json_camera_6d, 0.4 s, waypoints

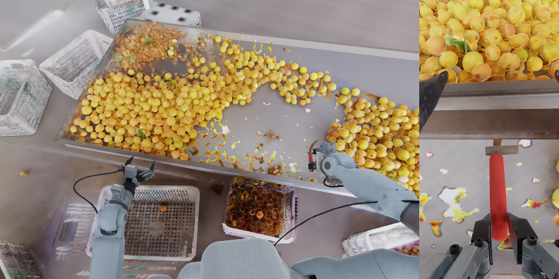R 475 126 1095, 12 12 98, 99 2 -12, 17. L -298 87 1073, 19 -67 72, 98 18 -9, 101. Camera 1492, -1 -50 -87
{"right": {"position": [0.475, 0.126, 1.095], "rotation": [0.033, -0.992, 0.120, 0.992, 0.018, -0.124], "gripper": 0.017}, "left": {"position": [-0.298, 0.087, 1.073], "rotation": [0.068, -0.719, -0.691, 0.979, 0.182, -0.094], "gripper": 0.101}}

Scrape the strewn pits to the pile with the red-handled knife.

{"right": {"position": [0.489, 0.112, 1.098], "rotation": [-0.009, -0.996, 0.091, 0.986, -0.023, -0.163], "gripper": 0.000}, "left": {"position": [-0.298, 0.087, 1.073], "rotation": [0.068, -0.719, -0.691, 0.979, 0.182, -0.094], "gripper": 0.101}}
